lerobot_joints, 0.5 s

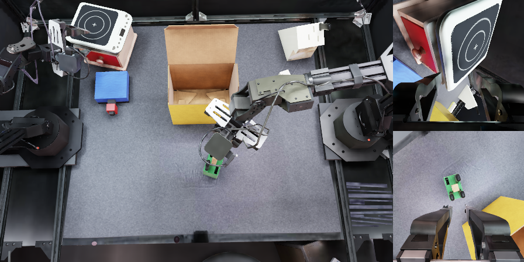R joints 7 -1 6 8 67 -50, -73 -57 205, -17 24 -96, 60 80 9, 19. L joints 86 -38 64 -65 39 159, 255 333 161, 53 -61 -59, 63 -18 75, 52. Camera -285 9 1010, 29 0 -96, -2 -100 -1
{"right_j1.pos": 6.7, "right_j2.pos": -1.2, "right_j3.pos": 6.0, "right_j4.pos": 7.9, "right_j5.pos": 67.4, "right_j6.pos": -49.7, "right_grip.pos": 35, "left_j1.pos": 86.0, "left_j2.pos": -37.6, "left_j3.pos": 64.1, "left_j4.pos": -65.1, "left_j5.pos": 39.5, "left_j6.pos": 159.1, "left_grip.pos": 97}

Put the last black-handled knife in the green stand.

{"right_j1.pos": 1.3, "right_j2.pos": -14.0, "right_j3.pos": 18.5, "right_j4.pos": 5.3, "right_j5.pos": 65.4, "right_j6.pos": -38.7, "right_grip.pos": 34, "left_j1.pos": 86.0, "left_j2.pos": -37.6, "left_j3.pos": 64.1, "left_j4.pos": -65.2, "left_j5.pos": 39.5, "left_j6.pos": 159.1, "left_grip.pos": 98}
